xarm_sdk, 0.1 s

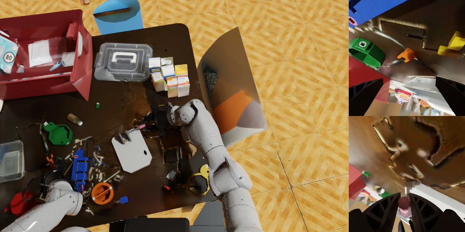R 491 115 54, 0 79 -61, -78 -38 -49, 14. L 298 488 70, 56 56 -61, -82 46 -33, 90. Camera 69 -40 1194, 38 2 -92, 1 -100 -1
right.set_servo_cartesian([490.6, 115.4, 53.9, -141.0, 38.2, -37.4])
right.set_gripper_position(137)
left.set_servo_cartesian([298.0, 488.0, 69.6, -151.9, 46.0, -98.2])
left.set_gripper_position(850)

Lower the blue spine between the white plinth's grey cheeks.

right.set_servo_cartesian([490.6, 115.5, 54.1, -141.1, 38.2, -37.5])
right.set_gripper_position(0)
left.set_servo_cartesian([296.1, 456.2, 64.3, -162.5, 54.0, -126.9])
